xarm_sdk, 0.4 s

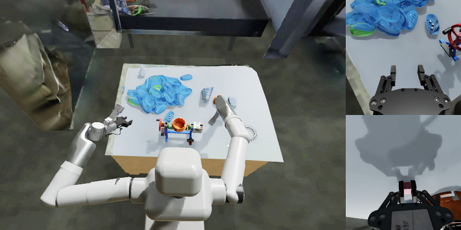R 627 -351 16, 27 -23 -94, 67 74 1, 12. L 437 316 235, 66 -39 -64, -50 -86 0, 39. Camera -122 19 1243, 51 1 -86, 3 -100 1
right.set_servo_cartesian([627.1, -350.8, 15.6, 179.3, 20.4, 137.9])
right.set_gripper_position(142)
left.set_servo_cartesian([436.7, 315.9, 234.9, 179.6, -50.1, -30.0])
left.set_gripper_position(479)

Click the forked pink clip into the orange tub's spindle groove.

right.set_servo_cartesian([626.9, -350.1, 32.5, 179.4, 20.4, 138.1])
right.set_gripper_position(2)
left.set_servo_cartesian([436.6, 315.9, 234.8, 179.6, -50.0, -30.0])
left.set_gripper_position(484)
